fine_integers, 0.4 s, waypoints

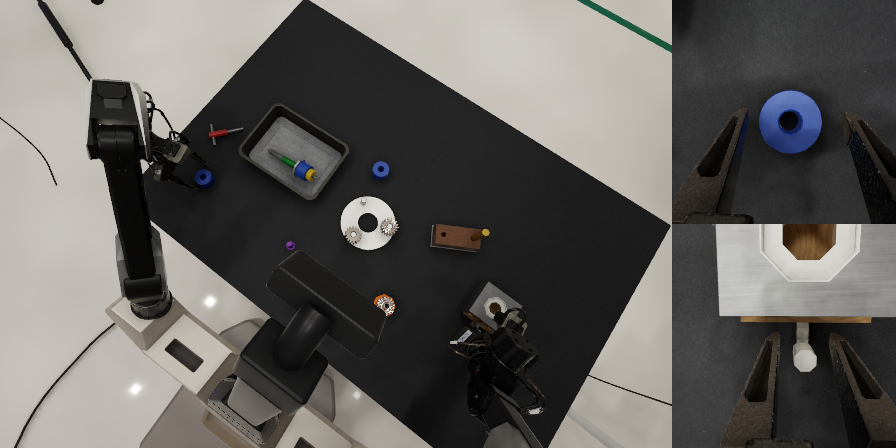R 349 -324 45, 52 0 -85, -2 -100 -1, 32. L 251 442 50, 14 -63 -76, -97 -23 1, 59. Camera 208 -21 855, 18 13 -98, 59 -80 0
34892,-32443,4499,-30221,310,-8528,3219,25096,44191,4953,20482,-16080,7393,5860

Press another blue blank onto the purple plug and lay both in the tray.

34871,-32516,4779,-30260,312,-8438,3298,25113,44161,4964,20492,-16079,7387,5998
